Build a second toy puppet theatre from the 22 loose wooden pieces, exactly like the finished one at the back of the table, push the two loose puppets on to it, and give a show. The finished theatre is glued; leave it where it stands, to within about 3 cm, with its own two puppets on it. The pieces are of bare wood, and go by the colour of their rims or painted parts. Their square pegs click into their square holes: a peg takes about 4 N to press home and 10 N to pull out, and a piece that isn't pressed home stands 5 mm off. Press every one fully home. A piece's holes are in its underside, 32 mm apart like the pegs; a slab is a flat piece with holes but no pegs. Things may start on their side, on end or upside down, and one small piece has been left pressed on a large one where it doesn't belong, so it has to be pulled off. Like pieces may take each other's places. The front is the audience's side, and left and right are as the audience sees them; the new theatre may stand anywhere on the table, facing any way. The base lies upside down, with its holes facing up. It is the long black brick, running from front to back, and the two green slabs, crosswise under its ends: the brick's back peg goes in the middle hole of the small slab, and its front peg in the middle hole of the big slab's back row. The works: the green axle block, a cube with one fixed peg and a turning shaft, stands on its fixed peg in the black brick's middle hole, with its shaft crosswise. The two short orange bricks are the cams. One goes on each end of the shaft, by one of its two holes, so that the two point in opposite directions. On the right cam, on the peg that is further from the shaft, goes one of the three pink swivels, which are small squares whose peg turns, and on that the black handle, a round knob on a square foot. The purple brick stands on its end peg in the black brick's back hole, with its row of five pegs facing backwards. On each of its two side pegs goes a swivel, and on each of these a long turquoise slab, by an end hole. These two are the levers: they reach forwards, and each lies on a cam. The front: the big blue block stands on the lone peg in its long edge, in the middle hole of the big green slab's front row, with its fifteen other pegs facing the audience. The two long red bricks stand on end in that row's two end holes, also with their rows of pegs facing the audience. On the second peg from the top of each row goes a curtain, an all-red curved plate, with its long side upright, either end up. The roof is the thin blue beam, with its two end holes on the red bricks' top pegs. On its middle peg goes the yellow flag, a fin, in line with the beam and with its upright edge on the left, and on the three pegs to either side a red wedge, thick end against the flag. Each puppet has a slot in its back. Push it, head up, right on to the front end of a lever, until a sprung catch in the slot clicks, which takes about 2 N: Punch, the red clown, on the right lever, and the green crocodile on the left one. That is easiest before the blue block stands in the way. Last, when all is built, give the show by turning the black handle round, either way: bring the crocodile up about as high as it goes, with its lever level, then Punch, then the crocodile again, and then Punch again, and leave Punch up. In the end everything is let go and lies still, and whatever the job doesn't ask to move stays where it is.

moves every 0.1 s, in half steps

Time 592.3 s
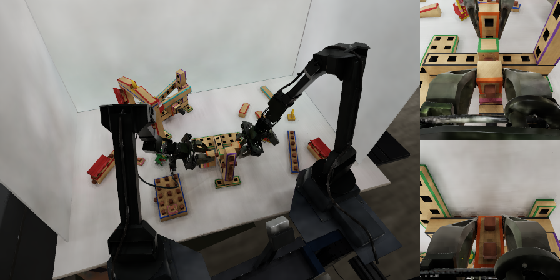C549 R526693397452588493483498599031 L502689392587548513515499401031

R496500501 L504498502
R496500501
R495500504 L503500503
R496500501
R494500502 L503500503
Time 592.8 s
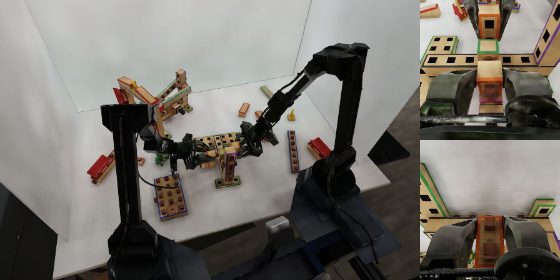C549 R525693397452588493483498598031 L503689392587548513515499401031

R494500502 L503500503
R495498504 L503500503
R497500503 L503500503
R495500504 L505498503
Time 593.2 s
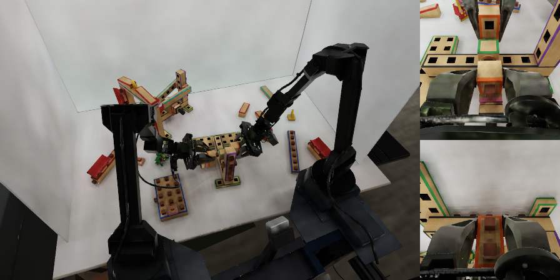C549 R524693397452588493483498599031 L503689392587548513516499401031

R494500502 L507500502
R494500502 L507500502
R493498501 L507500502
R494498500 L508498501
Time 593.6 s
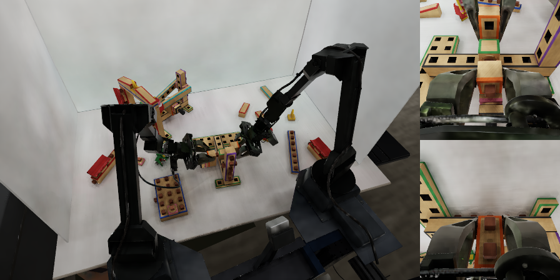C549 R524694397453588494483498599031 L503689392586548514516499401031

R494498500 L507498502
R494498500 L507498502
R493498501 L507498502
R493498501 L507498502
R500500500 L500500500
R500500500
R500500500
hold
R500498506 L503492503
R498498513 L504484505502502496490
R498502507500498500490 L506486500
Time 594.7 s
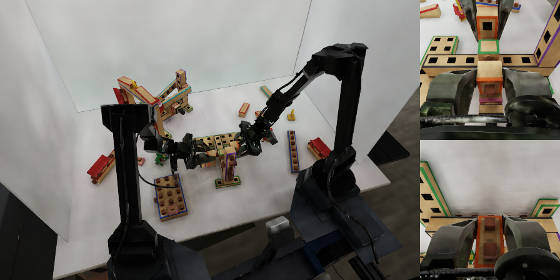C549 R524694398453588494482498598031 L503689392587548513515499401031

R499506498 L508488493
R501506492 L509496492
R501504486 L509500489
R501498480 L506506492
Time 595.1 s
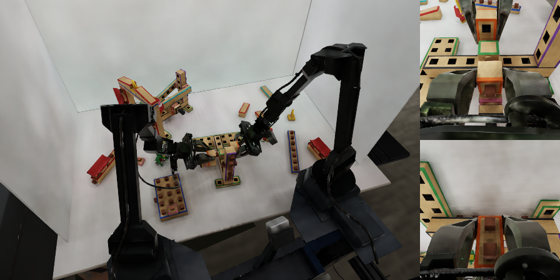C549 R524694398453588494483497598031 L503688392587547514516500401031

R503494479 L505510496
R503490485 L506506500
R502488493497498500490 L504502507
R500488500 L502498509
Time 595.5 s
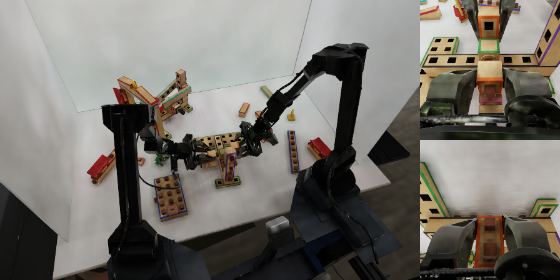C549 R525694397454588493483499599031 L503689392587547513515500401031

R498490507 L502494509
R495494510 L504490505
R496500511 L504488499
R501504504 L499490496
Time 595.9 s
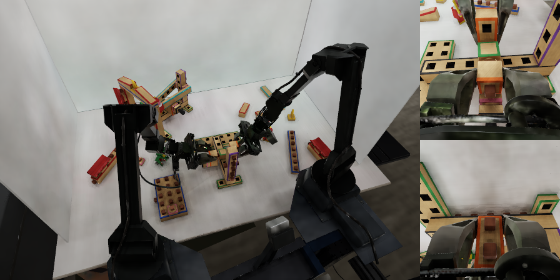C549 R524693398453588492482499598031 L505689392588547512514500401031

R502506499501500502490 L496490493
R505506496 L495494494
R506506492 L496496493
R508504488 L496498495
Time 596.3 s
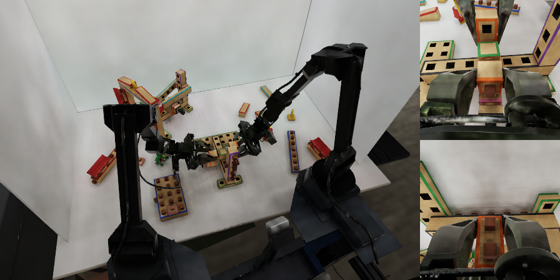C549 R523693398452587493481498598031 L505689392588547513515500401031

R506498489 L496502495
R509498492 L496500501
R510496494497502497490 L493502504
R510496499 L493498504
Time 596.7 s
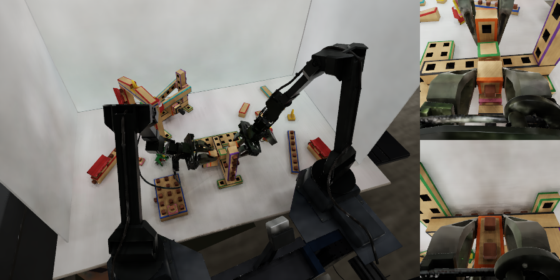C549 R524693397453588493483499598031 L505689392588547513514500401031

R505496503 L493496504
R505498503 L493494504
R504500507503498500490 L493494504
R503500503 L497494503
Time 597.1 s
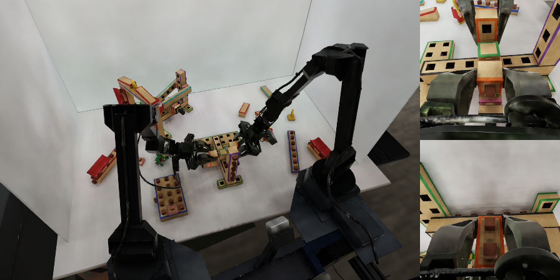C549 R524693397453588492482499598031 L505689392588547512514500401031

R502502499 L497498503
L497498503
L494498505
L494498505
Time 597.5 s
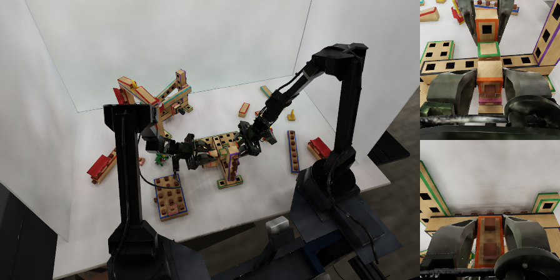C549 R523693397453588493481498598031 L505689392588547512514500401031

L494498505
L494498505
L494498502
L494498505
L495498504
L495498504
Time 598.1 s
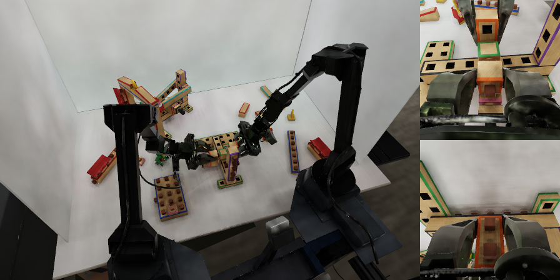C549 R523693397453588493481498598031 L505689392588547513514500401031

L495498504
L494498502
L497498503
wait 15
R496498498498494501490 L507500499500492500490
R489498499498486504490 L514502498502486499490
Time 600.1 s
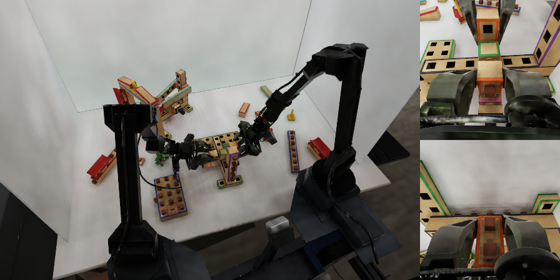C549 R524693397453588493481498598031 L505689392587547514516499401031

R485498495498488504490 L522500495502490499490
R479498494498492504490 L525498489
R478498490498494504490 L531498487497504497490
R475498487498494504490 L535498486497506497490
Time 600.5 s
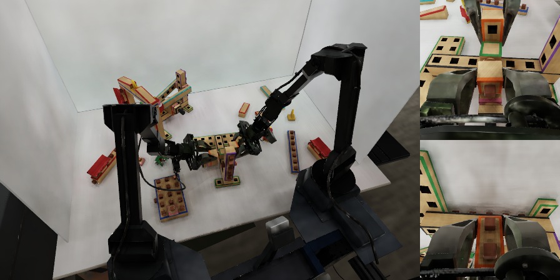C549 R523693398453588491477498597031 L505689393586547520522501402031

R473496484498494504490 L541496483499508496490
R469494482498492504490 L548496482499510496490
R467494481498492504490 L553494478499510496490
R465494478498490504490 L555494479498512494490
R462492477497490505490 L560492475498512494490
R459492474497490505490 L563492475499514493490
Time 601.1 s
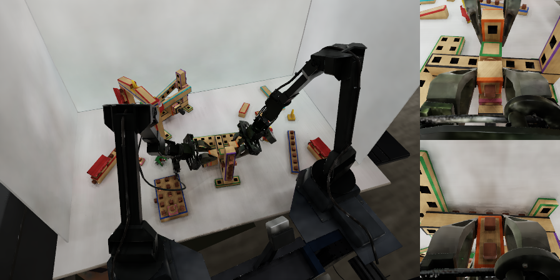C549 R523693398453588491478498597031 L505689393586547520522501402031

R461492476497490505490 L563492475500514494490
R461492476500488506490 L563492475499514493490
R461492473498488504490 L563492475499514493490
R461492476500488506490 L564492474500514494490
R470494481498492504490 L547496481499510496490
R480498489498496504490 L529498488499506496490
R489500494498496501490 L516500491497502497490
R494500500498498501490 L505502496497500497490
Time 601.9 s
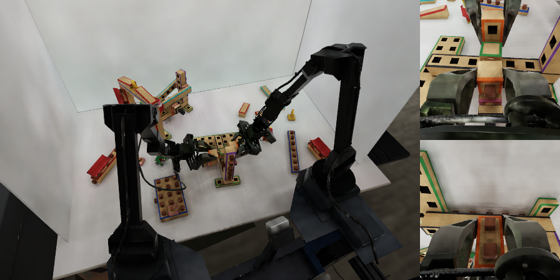C549 R523693398453588491478498597031 L505689393586547520522501403031

R495500497 L506502495
R493500498 L508502493
R492500499 L508502493
R493502498 L508502493
R493502498 L508502493
R493502498 L509502495
R493502498 L509502495
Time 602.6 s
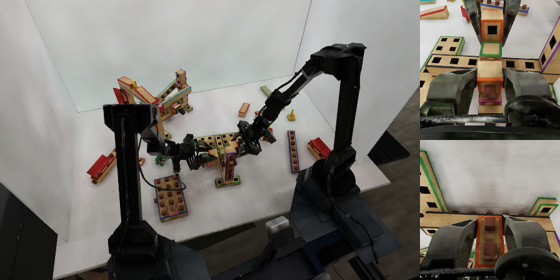C549 R523693398452587491478498597031 L505689393586547520522501403031

R493500498 L506502495
R492500497502506499490 L510498497499508496490
R490498495503512495490 L515496495499518490490
R488496489502508496490 L522498495500518494490
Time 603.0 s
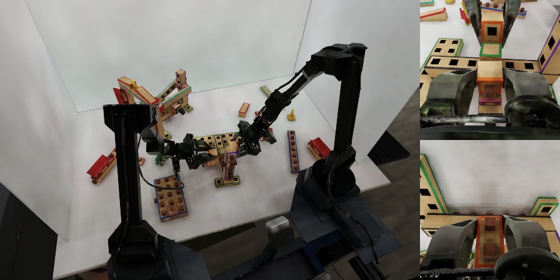C549 R523693398453588493481498598031 L505688394588545517520499402031

R485496489 L528498492503516497490
R482496489498498501490 L535498491503514500490
R481494487 L539498487503512500490
R477492486500496503490 L544496486503514500490
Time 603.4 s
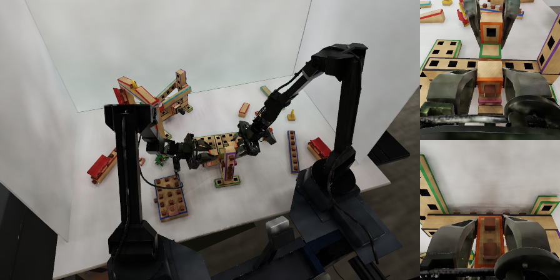C549 R523693398454589494483498599031 L505689394588544516518499402031

R474492485501494504490 L548496485503514500490
R473492484501492504490 L551494483502514499490
R471492485500494506490 L548494485503514497490
R470490484500494506490 L552494484502514499490
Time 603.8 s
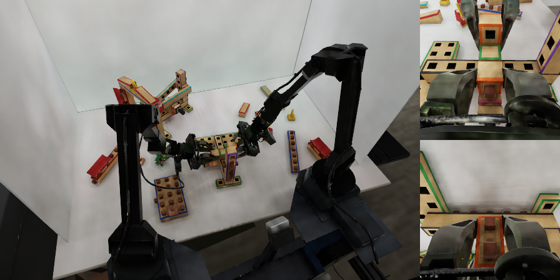C549 R522693397454589493482498598031 L507689393589544515517499401031

R467488481500492506490 L558492482503516500490
R465490480498492510490 L562490481503516503490
R462490480497492515490 L567490479502518506490
R462488477498496510490 L565488478503514503490
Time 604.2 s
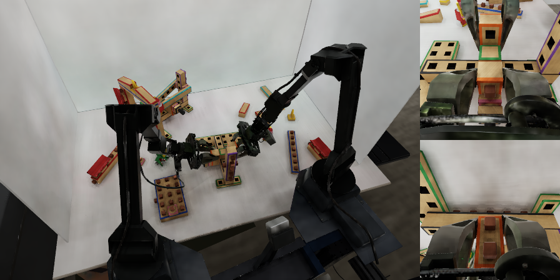C549 R522693397452587493481497598031 L507689393588545515517499401031

R464488476498502504490 L564486476505512496490
R464486476499500498490 L563486475505512490490
R464486476499496496490 L562488473505514488490
R464484476500488497490 L562490473502518487490
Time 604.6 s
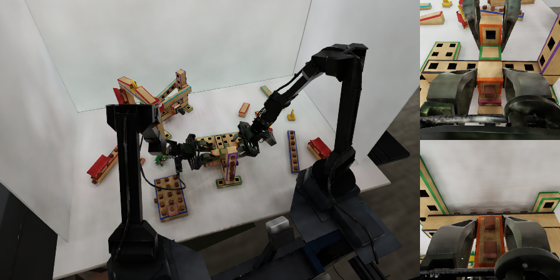C549 R523693397455589494485499599031 L507688393589543517518500402031

R460484479502482499490 L560492475502522490490
R460484481502480506490 L559494476502524496490
R460484484501478510490 L557498477501526502490
R457486484499484514490 L557496480501524507490
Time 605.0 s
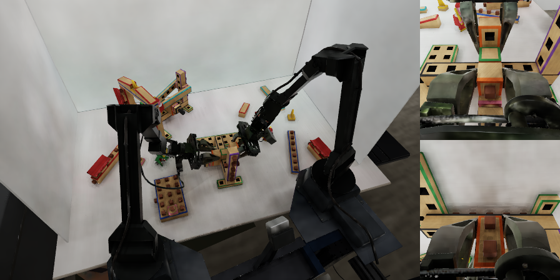C549 R523693397457590493480499598031 L508688393590542513515498401031

R456486485499488517490 L557496480502520509490
R456486483499494514490 L555494479504516505490
R459484480501498507490 L555494479506512500490
R461486476500498506490 L557496474504512499490
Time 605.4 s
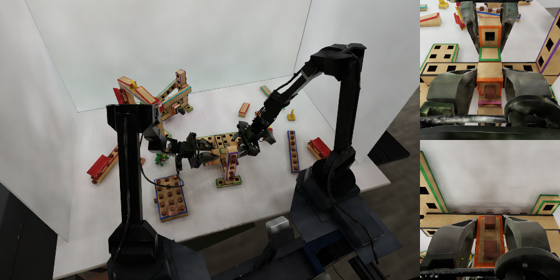C549 R523694397454589493481498598031 L507688394589543514515499401031

R461484476500494506490 L557496472503514500490
R473488484498496504490 L534498484503510503490
R484492490500498503490 L515502493503504503490
R492494497501498502490 L502504496501502504490
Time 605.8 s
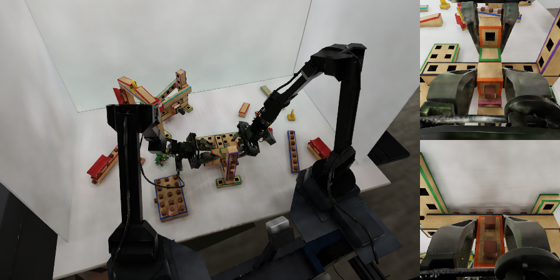C549 R523694397454589494483498598031 L507688394589542514516499401031

R501498502500500500490 L487506503501498504490
L489506502
L489504502
L493504501
L492506499
L493504501
R498496501 L492506499
R498496501 L493504501
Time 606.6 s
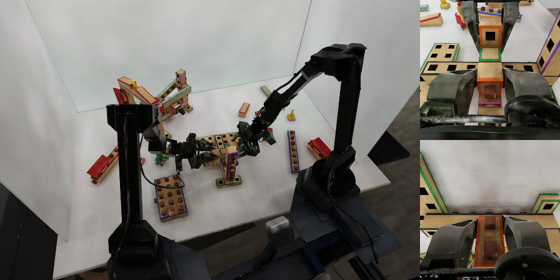C549 R523694397454589493482499598031 L507688394589543514516499401031

R497496503 L491504502
L494504500
L493504501
L493504501
R498498501 L497500500
R500500500 L500498500500500500490
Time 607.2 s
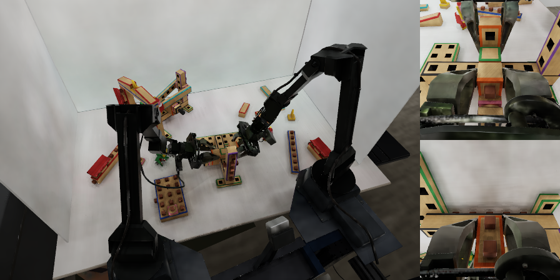C549 R523694397454589493482499598031 L507688394589543514516500401031

hold
hold
R500500500500500500514 L500500500499500498514
R500500500500500500513 L500500500499500498514
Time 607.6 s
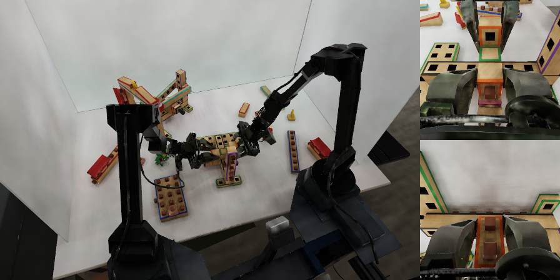C549 R523694397454589493482498598032 L507688394589544515516500401032

R500500500499502498511 L500500500499500498512
L506498498
L509498495
L509498498
